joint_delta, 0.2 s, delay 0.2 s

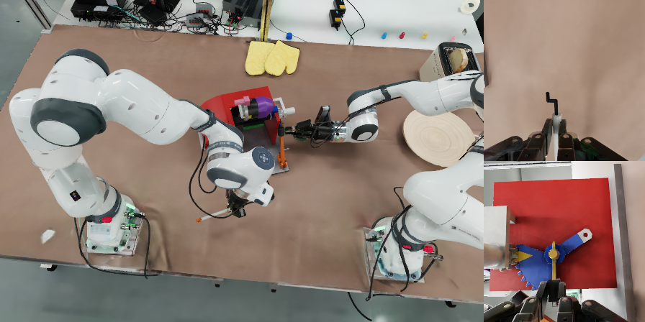R joints -37 58 52 -133 79 131 -82, 367 -114 98, -9 100 1, 1 1 -100, 13. L joints -48 15 -37 -133 5 129 -23, 28 86 87, -12 28 -95, -90 -44 -2, 9. Camera -283 28 1110, 44 3 -90, 9 -100 1

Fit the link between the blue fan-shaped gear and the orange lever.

R503501502511503502508487 L502495501507491495492491
